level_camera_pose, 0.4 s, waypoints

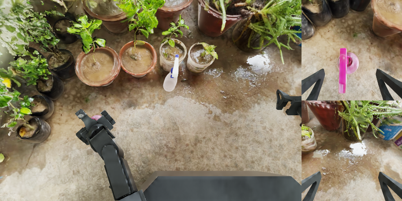R 562 638 223, 9 54 84, 99 -13 -3, 99. L -211 742 122, -43 76 48, 74 -1 67, 89. Base. Camera 950, 3 96 28, 100 -3 0
R641660306509554584599487497099 L447686280457576548574499567089 B500500500

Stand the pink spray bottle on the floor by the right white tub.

L447686280457576548574499567090 B500500499
